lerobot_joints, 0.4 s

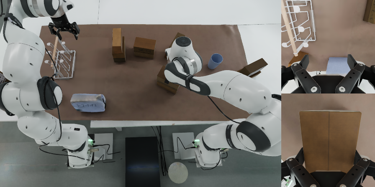R joints 12 -19 18 -140 8 124 -33, 362 -167 140, -3 4 -100, 87 -48 -4, 88. L joints -5 0 1 -93 -1 86 0, 525 424 316, -16 0 -99, 1 -100 0, 88. Camera -140 10 1135, 37 1 -93, -1 -100 -1
{"right_j1.pos": 12.3, "right_j2.pos": -18.5, "right_j3.pos": 18.1, "right_j4.pos": -140.3, "right_j5.pos": 7.7, "right_j6.pos": 123.8, "right_j7.pos": -32.8, "right_grip.pos": 100, "left_j1.pos": -4.6, "left_j2.pos": -0.4, "left_j3.pos": 1.2, "left_j4.pos": -92.6, "left_j5.pos": -0.6, "left_j6.pos": 85.7, "left_j7.pos": -0.3, "left_grip.pos": 100}

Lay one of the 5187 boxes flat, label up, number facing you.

{"right_j1.pos": 13.1, "right_j2.pos": -18.8, "right_j3.pos": 18.1, "right_j4.pos": -140.2, "right_j5.pos": 4.6, "right_j6.pos": 124.0, "right_j7.pos": -29.7, "right_grip.pos": 100, "left_j1.pos": -4.6, "left_j2.pos": -0.4, "left_j3.pos": 1.2, "left_j4.pos": -92.6, "left_j5.pos": -0.6, "left_j6.pos": 85.7, "left_j7.pos": -0.3, "left_grip.pos": 100}
